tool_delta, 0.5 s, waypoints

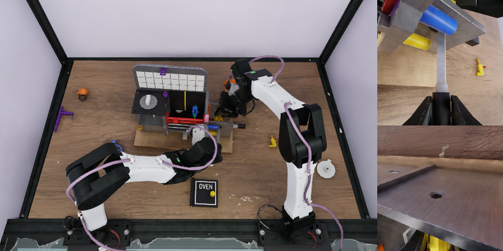R 121 888 579, -44 90 5, 89 44 -9, 19. L 103 888 442, 54 56 63, 75 -66 -5, 17. Camera 979, 1 86 51, 100 -1 0

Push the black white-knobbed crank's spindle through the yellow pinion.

R496499502500500500498 L499500500500500500483
